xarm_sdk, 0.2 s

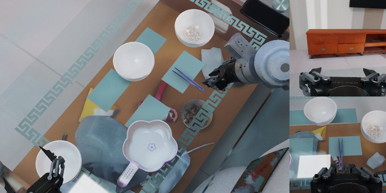R 316 -285 83, 46 -1 -89, -3 -100 0, 28. L 538 194 170, 95 -17 -27, -18 -98 2, 103. Camera 164 211 1128, 23 -31 -92, -80 -60 0
right.set_servo_cartesian([316.4, -285.1, 82.7, -179.9, -27.1, -1.9])
right.set_gripper_position(234)
left.set_servo_cartesian([537.9, 193.7, 169.7, 176.3, -74.5, -6.5])
left.set_gripper_position(850)

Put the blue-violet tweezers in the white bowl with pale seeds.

right.set_servo_cartesian([334.7, -284.9, 59.0, -180.0, -27.1, -1.8])
right.set_gripper_position(233)
